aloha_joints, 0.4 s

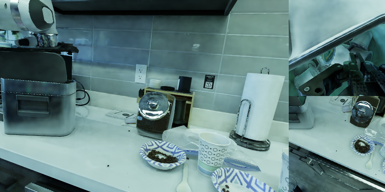R joints 14 21 21 -99 -15 129 -150, 592 366 174, 18 5 -98, 19 -98 -2, 7. Camera 258 -278 300, 84 51 -18, 54 -84 10
[0.248, 0.368, 0.366, -1.735, -0.258, 2.255, -2.611, 0.08]

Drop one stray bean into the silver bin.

[0.258, 0.348, 0.354, -1.757, -0.259, 2.263, -2.602, 0.00]
